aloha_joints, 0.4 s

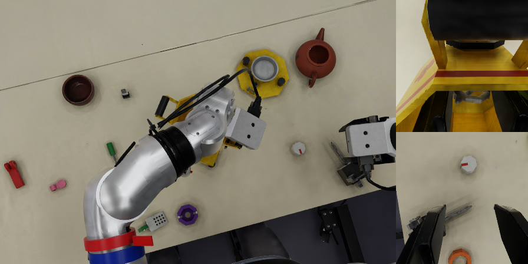R joints -16 -104 38 4 41 -20 57, 214 -261 90, 16 49 -86, 99 -11 12, 47. L joints -111 19 -97 21 -28 32 -71, 294 -22 100, 0 0 -100, -83 55 0, 33. Camera 139 34 833, 21 -5 -98, -22 -97 0
[-1.939, 0.323, -1.693, 0.362, -0.490, 0.560, -1.248, 0.41, -0.275, -1.823, 0.669, 0.063, 0.717, -0.347, 0.994, 0.59]

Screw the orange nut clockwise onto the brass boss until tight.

[-1.939, 0.323, -1.693, 0.363, -0.490, 0.560, -1.248, 0.00, -0.404, -1.714, 0.669, 0.177, 0.153, -0.233, 1.134, 0.60]
